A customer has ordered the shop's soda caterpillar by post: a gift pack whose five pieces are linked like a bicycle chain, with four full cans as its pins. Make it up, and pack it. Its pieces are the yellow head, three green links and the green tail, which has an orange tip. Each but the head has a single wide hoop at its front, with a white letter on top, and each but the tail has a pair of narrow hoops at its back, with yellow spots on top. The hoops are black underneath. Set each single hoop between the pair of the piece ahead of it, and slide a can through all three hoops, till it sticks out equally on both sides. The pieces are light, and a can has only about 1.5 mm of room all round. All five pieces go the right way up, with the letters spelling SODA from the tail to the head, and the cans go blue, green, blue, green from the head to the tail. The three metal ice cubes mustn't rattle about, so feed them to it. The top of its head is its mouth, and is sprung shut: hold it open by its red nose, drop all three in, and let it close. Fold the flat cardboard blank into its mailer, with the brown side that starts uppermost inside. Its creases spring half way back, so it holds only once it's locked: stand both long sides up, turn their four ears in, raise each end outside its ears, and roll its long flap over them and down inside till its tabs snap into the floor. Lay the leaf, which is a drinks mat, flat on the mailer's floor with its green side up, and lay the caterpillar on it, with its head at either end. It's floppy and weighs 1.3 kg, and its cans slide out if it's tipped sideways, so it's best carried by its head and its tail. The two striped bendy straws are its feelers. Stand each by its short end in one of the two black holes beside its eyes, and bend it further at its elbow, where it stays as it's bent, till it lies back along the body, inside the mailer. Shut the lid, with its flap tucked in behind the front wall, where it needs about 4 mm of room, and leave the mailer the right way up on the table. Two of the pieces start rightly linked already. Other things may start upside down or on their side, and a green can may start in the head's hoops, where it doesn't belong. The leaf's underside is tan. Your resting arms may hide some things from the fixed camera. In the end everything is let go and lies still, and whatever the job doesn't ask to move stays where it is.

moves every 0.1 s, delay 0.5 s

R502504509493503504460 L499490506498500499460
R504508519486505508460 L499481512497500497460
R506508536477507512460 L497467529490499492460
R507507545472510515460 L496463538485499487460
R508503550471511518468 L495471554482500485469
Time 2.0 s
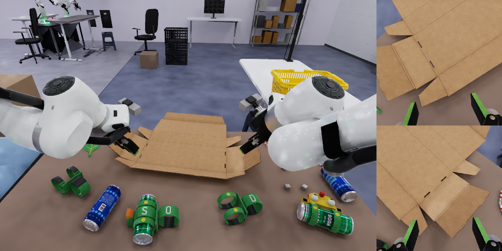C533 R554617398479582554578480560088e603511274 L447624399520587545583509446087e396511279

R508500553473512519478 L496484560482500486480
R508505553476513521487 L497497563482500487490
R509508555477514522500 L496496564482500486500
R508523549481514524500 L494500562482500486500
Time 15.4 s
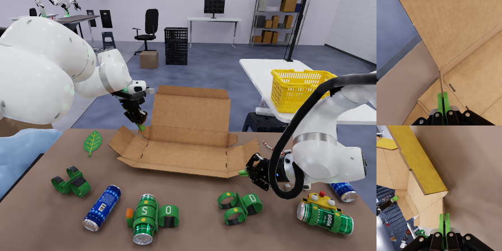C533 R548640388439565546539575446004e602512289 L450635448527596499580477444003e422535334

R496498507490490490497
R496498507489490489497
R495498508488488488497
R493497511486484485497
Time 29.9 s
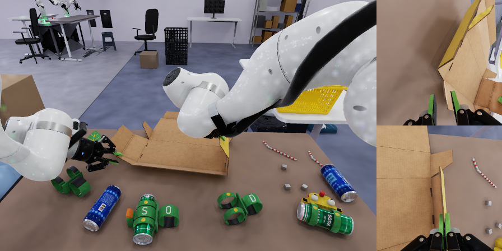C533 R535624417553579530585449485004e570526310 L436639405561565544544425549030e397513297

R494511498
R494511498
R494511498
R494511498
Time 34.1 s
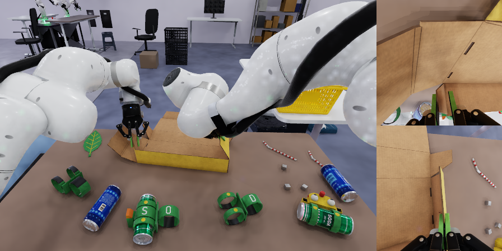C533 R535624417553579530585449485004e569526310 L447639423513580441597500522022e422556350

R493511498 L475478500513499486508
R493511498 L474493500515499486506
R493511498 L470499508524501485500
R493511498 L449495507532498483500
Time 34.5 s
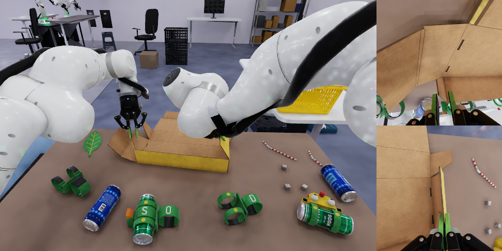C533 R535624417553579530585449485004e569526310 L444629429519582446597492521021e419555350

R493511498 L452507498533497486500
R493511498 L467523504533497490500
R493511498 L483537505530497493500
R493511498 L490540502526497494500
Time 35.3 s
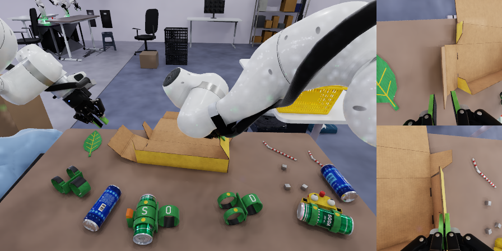C533 R535624417553579530585449485004e569526310 L414622434556582510583444495030e402521320

R493511498 L502508500
R493511498 L501502501
R493511498
R493511498
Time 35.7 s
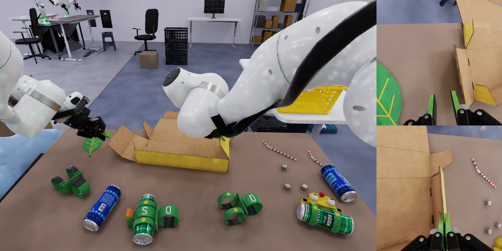C533 R535624417553579530585449485004e569526310 L416638434559577524581442487030e402521321

R493511498
R493511498
R493511498
R493511498
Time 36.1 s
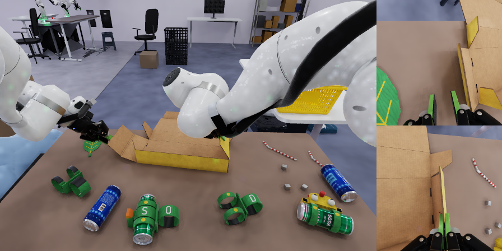C533 R535624417553579530585449485004e569526310 L417640434559577524581442487030e403522322

R493511498 L514502497500500500512
R493511498 L529504494500500500512
R493511498 L524504495500500501509
R493511498 L521499497500499501512
R493511498 L521494497500500500512
R493511498 L533490494500500500513
R493511498 L535489493
R493511498 L520492495
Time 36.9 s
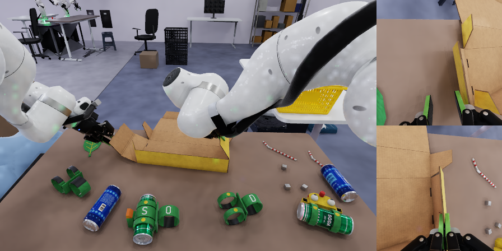C533 R535624417553579530585449485004e569526310 L425641433559577525581443486042e405522321

R493511498 L520493495
R493511498 L525492495
R493511498 L535491493
R493511498 L532495493
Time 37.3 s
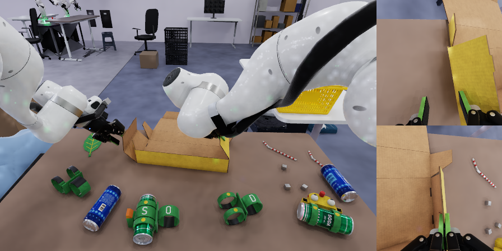C533 R535624417553579530585449485004e569526310 L435638431559577525581443487056e407521319

R493511498 L524501494
R494511498 L522502496500500502500
R494511498 L517504497501500506500
R494511498 L511506498501500509500
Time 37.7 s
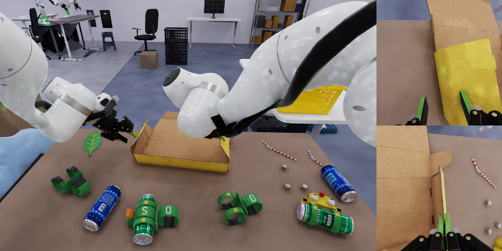C533 R535624417553579530585449485004e569526310 L445634430559577525581442487058e408519316

R494511498 L504508498501500512500
R494511498 L501510498502500514500
R494511498 L500512498502500516493
R494511498 L499514497501500518493
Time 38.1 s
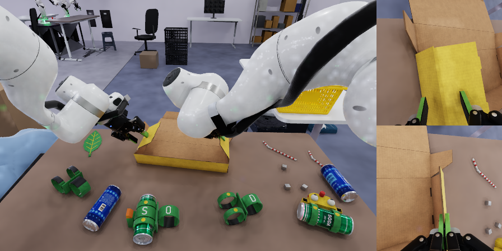C533 R535624417553579530585449485004e569526310 L456634428556579526583445486058e411519314

R494511498 L496519497501500520488
R494511498 L493525497501499522493
R494511498 L491529496501499521487
R494511498 L500500500500500500500
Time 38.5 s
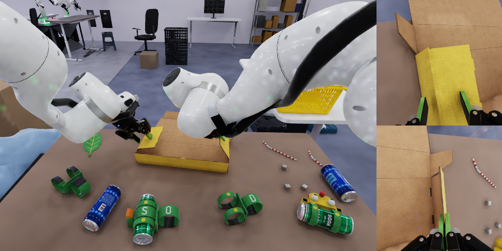C533 R535624417553579530585449485004e569526310 L457634428544585529590459485057e413519312

R494511498 L500500500500500500504
R494511498 L501500498500502501508
R494511498 L504501497500500504505
R494511498 L501502499
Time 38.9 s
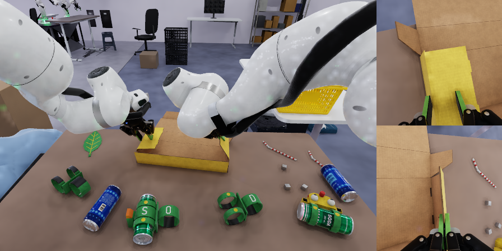C533 R535624417553579530585449485004e569526310 L458633428524591533597481483043e416518310

R494511498 L496503500
R494511498 L499503499
R494511498 L500503498
R494511498 L500503498
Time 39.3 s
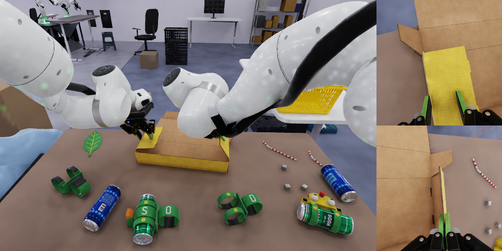C533 R535624417553579530585449485004e569526310 L459632428521592534597484483045e416518309

R494511498 L498487498500500502500
R494511498 L496472498
R494511497 L488462497498499506467
R494511497 L478467497497499509467
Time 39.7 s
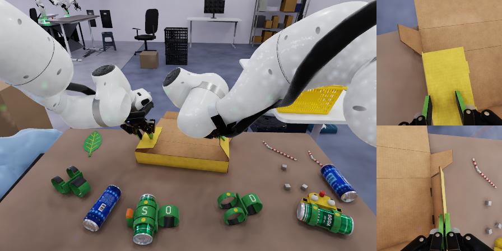C533 R535624417553579530585449485004e569526310 L458632429521592534597484483044e416518309

R494511498 L485485499498499507471
R494511498 L497497499499499502482
R494511497 L502505499500500500492
R494511497
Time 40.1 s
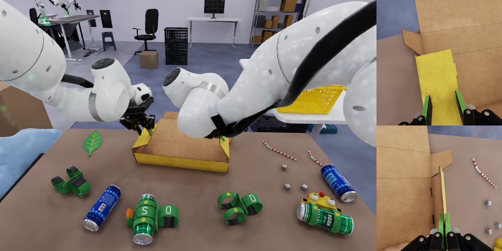C533 R535624417553579530585449485004e569526310 L456623428519592533598486483040e412516306

R494511497
R494511497
R494511497
R494511497
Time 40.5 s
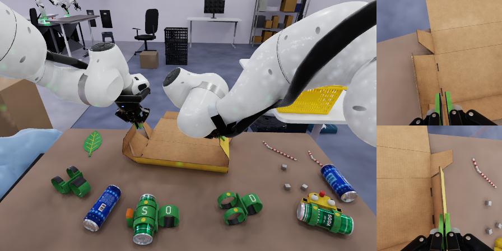C533 R535624417553579530585449485004e569526310 L453619428513594532598492485011e409515303

R494511497 L494512506499500499500
R494511497 L488524513499500497500
R494511497 L479529517500500496500
R495511497 L477524514500500495500
R495511497 L474517508499500494500
R495511497 L470517506499501494500
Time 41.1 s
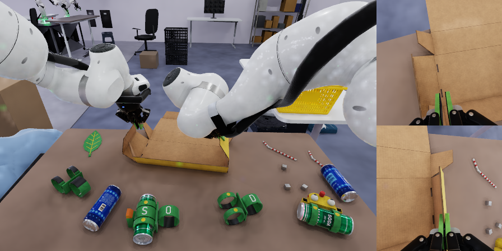C533 R535624417553579530585449485004e569526310 L453619428513594532598492484011e409515304

R495511497 L471521505499501494500
R495511497 L474522506499500493500
R495511497 L476524506499500494500
R495511497 L477525506500501495500
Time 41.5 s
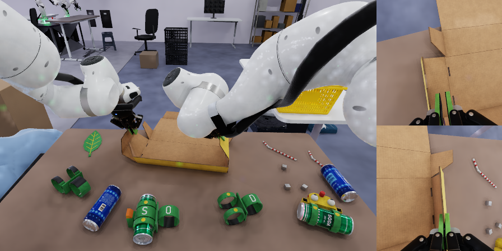C533 R535624417553579530585449485004e569526310 L444629433518593531598486485011e413518310

R495511497 L488515504500500497500
R495511497 L498505502
R497504499499500501523 L508485501
R500497500499500501523 L510475499
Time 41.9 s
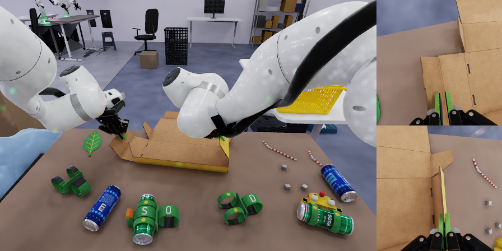C533 R535624417553579530585449485004e569526310 L430639435527592529596476485011e412520315

R501485502499500502521 L518462513492504497500
R500474502499499502511 L525458526485508494500
R508488512495498516508 L523475546481510492520
R506503511495499515505 L515496538486507494520
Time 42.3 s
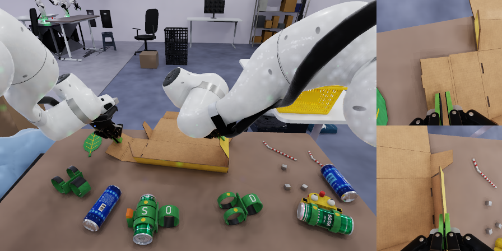C533 R535624417553579530585449485005e570526310 L427642436530591530595473485011e411521319

R518513522493498522505 L515509536488506494516
R501509508496498513500 L516501528489506493507
R506509516494498522500 L515500532487507493500
R505506508496499513500 L506508523491505495500
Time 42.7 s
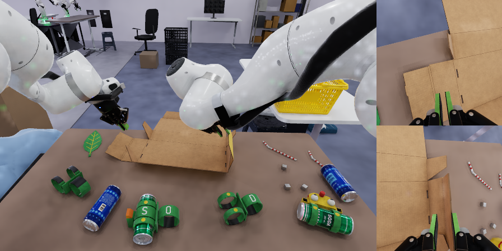C533 R536617418549582529587453487027e573524310 L436626442538591516592465482013e411523321

R510510519494498522500 L510510523492504495500
R502507509496498514500 L509505517493503496500
R508510518495497523500 L504502511495502498500
R513513523493497528500 L499503504
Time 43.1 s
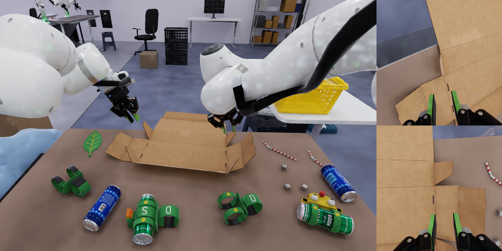C533 R543621425524594522597477491032e581522311 L442627457548588493585452481031e413542342

R517516532491497536500 L500498499
R522516535491496535500
R507512527492496530500 L498503500
R505509523494497526500 L498503500
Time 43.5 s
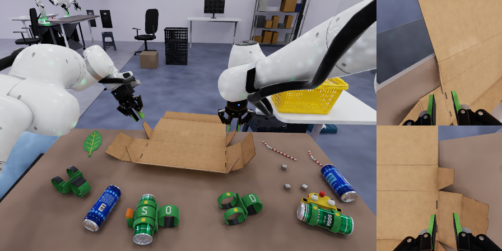C533 R548623431502599517600499493032e586523315 L445631463552584483582446481032e410557354

R500504513497498513500 L498502501
R494500506500499505500 L499502500
R489497500
R492499499
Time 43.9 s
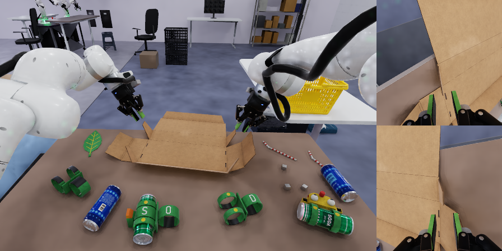C533 R558630443453588503588547494032e595530328 L446630463552584483582445481032e409560356

hold
R498501501
R495500501
R495500501
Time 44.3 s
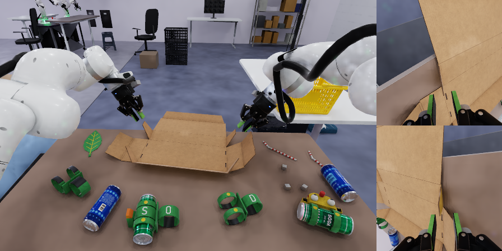C533 R559631447443582500582557494032e600536335 L446630464552584483582445481032e409560356

R496500501
R496500501
R496500501
R496500501
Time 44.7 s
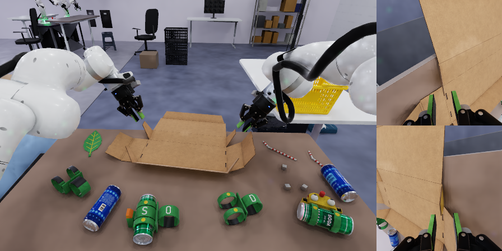C533 R559631446443582500582556494032e600535334 L446631464552584483582445481032e409560356

R497500501
hold
hold
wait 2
R492510502500501498500 L506510499501500501500
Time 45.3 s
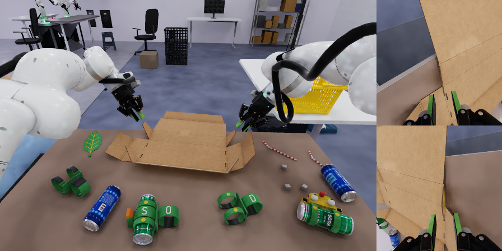C533 R558631446443582500582557494032e599535334 L446631464552584483582446481032e409560356

R484519503500501495500 L513520498502500501500
R480525502500500496500 L517525496
R484522501 L515521495
R496510501499501496482 L506508497501500504482
R499501501499501491482 L503500499502499508482
R497496500499500492471 L503496499501499507486
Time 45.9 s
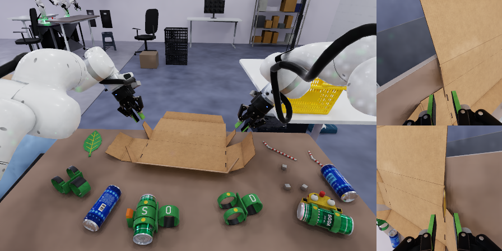C533 R556633447444583501583556493032e599536335 L447633464551584483582446481032e409560355

R498498499499500497481 L501497498
R505502499499500501489 L496502499
R504500499 L497501499
L502499499
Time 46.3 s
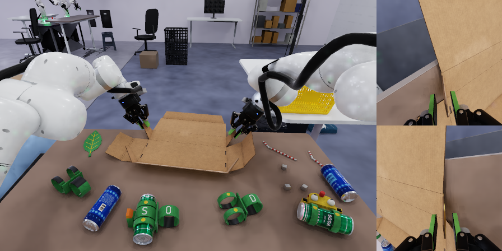C533 R551641447449586500586551492024e595539337 L451641463548587485584450480023e413560355

L501499499
hold
hold
hold
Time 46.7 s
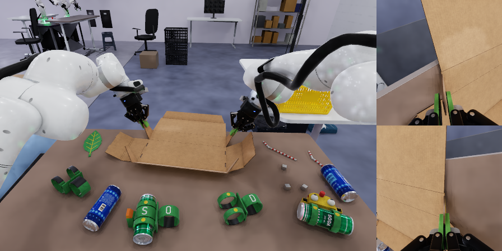C533 R551640447453588500588547491004e593539337 L452640462544589486587454481014e415559353

hold
R501498498505500499497 L500497498501502499500
R501497496509500498497 L500496496502504500500
R499495492514501497497 L499495493504505501500
R497495490517500498497 L499496492505506502500
R498496490518501498497 L499496491505506502500
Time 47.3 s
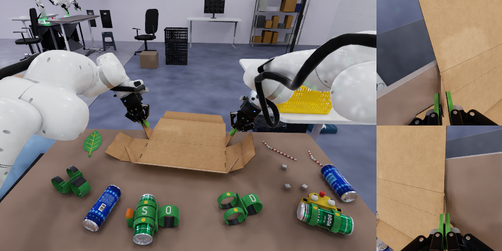C533 R550640447453588499588547492004e593538336 L452640462544589486587454481014e416558353

R499498489518501498497 L498496491505506502500
R499498490518500497497 L497497491505506502500
R498498489518500497497 L498498490505506503500
R499498489518501497497 L498499490505506504500
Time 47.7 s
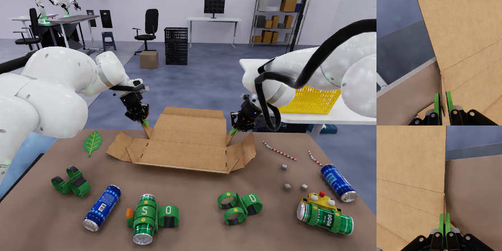C533 R550638446456588515589545501004e593532330 L452638460543589487585455472014e416554351

R499498489518501498497 L498499491506506504500
R500500491517501498497 L498499490506505504500
R500500494510500499497 L498499494503503503500
R501499497508500499497 L499500494503503503500
